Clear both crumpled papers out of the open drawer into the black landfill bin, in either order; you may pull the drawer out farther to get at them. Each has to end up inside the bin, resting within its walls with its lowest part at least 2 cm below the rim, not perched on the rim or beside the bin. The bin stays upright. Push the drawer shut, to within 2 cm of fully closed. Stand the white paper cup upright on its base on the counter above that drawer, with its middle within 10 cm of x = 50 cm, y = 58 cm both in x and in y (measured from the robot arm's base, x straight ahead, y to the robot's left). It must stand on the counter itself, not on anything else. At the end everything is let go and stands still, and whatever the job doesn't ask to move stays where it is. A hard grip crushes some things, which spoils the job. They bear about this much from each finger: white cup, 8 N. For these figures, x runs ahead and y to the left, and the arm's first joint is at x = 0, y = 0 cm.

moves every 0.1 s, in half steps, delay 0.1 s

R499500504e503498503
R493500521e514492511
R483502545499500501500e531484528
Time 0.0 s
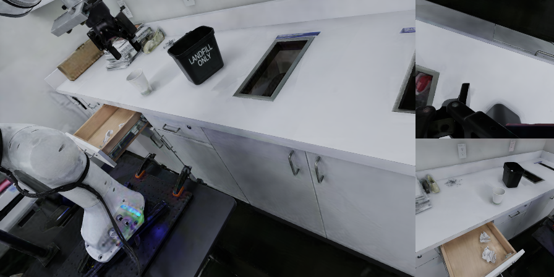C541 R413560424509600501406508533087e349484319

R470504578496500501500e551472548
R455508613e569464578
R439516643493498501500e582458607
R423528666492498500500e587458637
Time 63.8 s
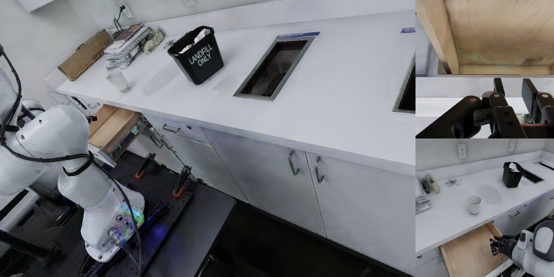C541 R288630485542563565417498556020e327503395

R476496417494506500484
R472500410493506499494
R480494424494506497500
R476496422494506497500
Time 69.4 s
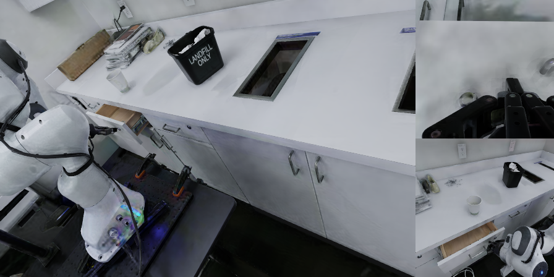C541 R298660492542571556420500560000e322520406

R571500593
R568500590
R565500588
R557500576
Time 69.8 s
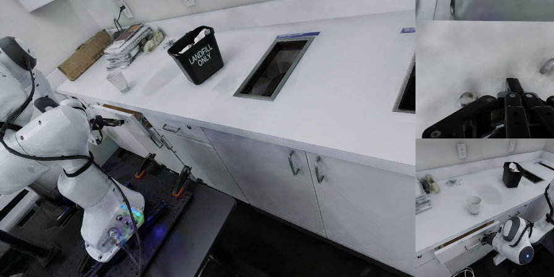C541 R306660503543571556420500560000e326523410

R550500566
R545502559
R541502555
R531502542
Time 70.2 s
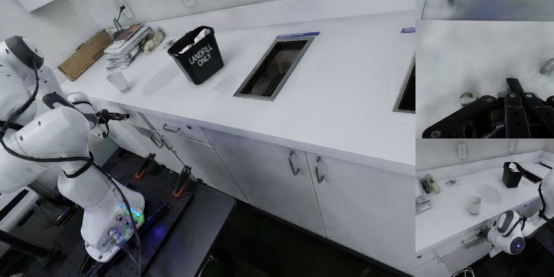C541 R312659511543571556420501561000e329525413

R523502531
R500488500501496501540
R486472477503498500540
R470458456501498499540
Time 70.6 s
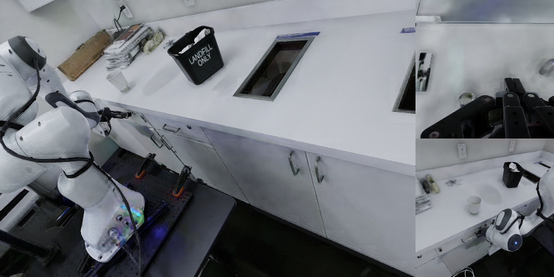C541 R313660513543571556420500560008e330525414

R462448439501498499540
R465444428501500499540
R479450431501502499540
R490456436500504500540
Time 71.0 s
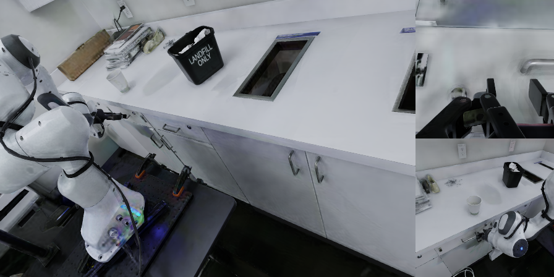C541 R305654508541571557418500558049e328521411

R498462445500504500538
R504468450500506500529
R506470455500506500520
R506474458501506499511
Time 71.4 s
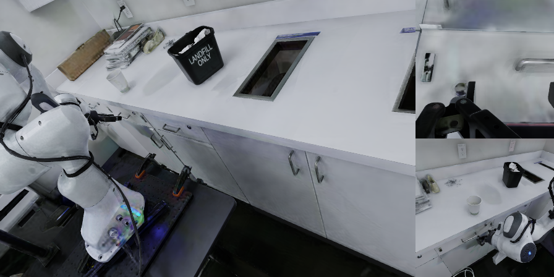C541 R302652504541571557418501558081e327518408

R504474462
R504476462
R503476463
R504476465
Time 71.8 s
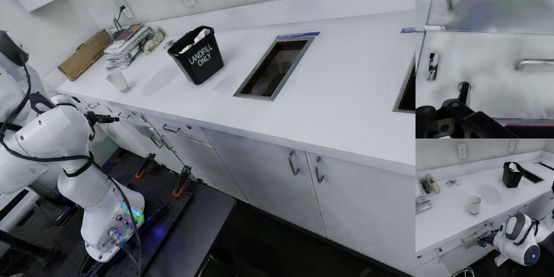C541 R301650501541571557418501558087e327516407

R508478469
R513480473
R514484477
R514484477
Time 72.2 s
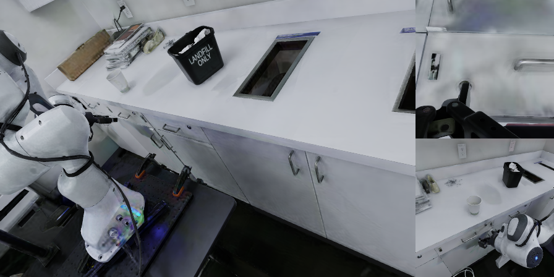C541 R300649500541571557418501558087e327515406

R514486477
R511486480
R507490487
R506494494
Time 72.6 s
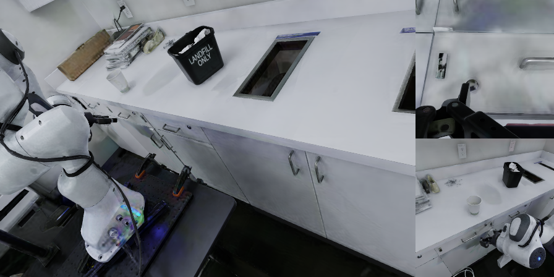C541 R301648497543571556420501560087e327513405

hold
R501502504
R500504506
R500504506
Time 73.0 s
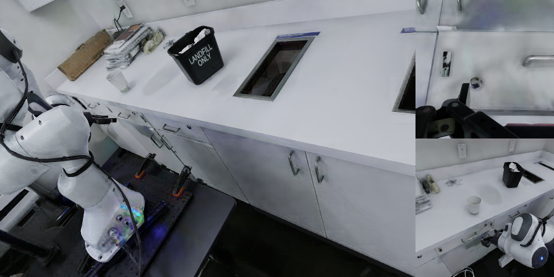C541 R302647496543571556420501560087e328512404

R497504506
R497504506
R497504506
R497504506
R496504504
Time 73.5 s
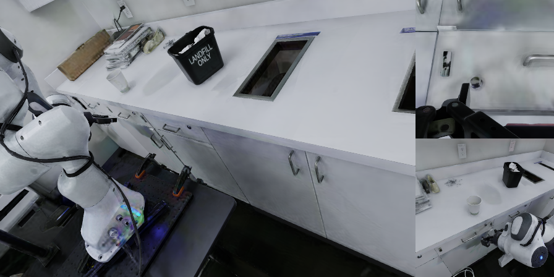C541 R302647496543571556420501560087e328512404

R496504504
R497504503
R497504503
R497504503
R497504503
R497504503
R497502503
hold
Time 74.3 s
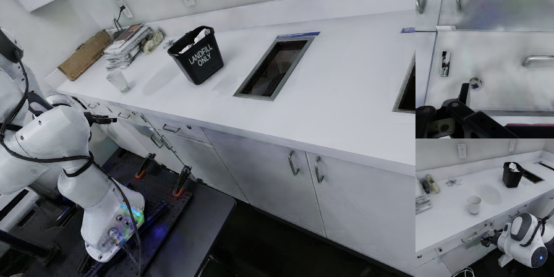C541 R302647497543571557420501560087e328512405

hold
hold
hold
hold
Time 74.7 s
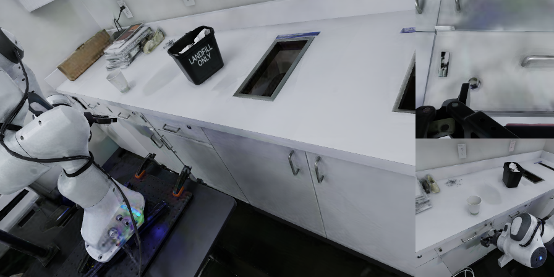C541 R302647497543571557420501560087e328513405

hold
hold
hold
hold
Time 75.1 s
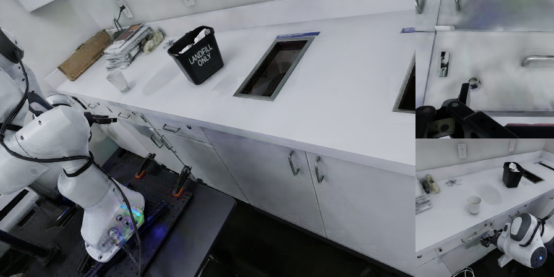C541 R302647497543571557420501560087e328513405

hold
hold
hold
hold
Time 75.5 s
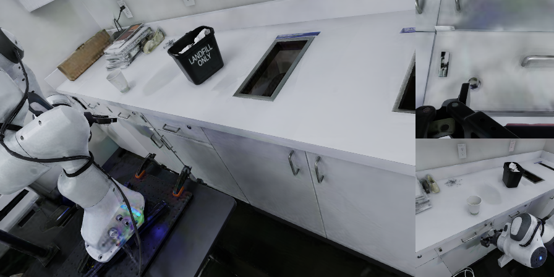C541 R302647497543571557420501560087e328513405

hold
hold
hold
hold
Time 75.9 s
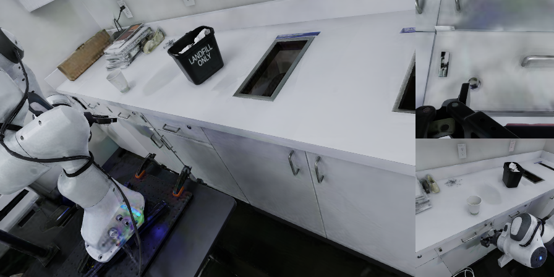C541 R302647497543571557420501560087e328513405

done
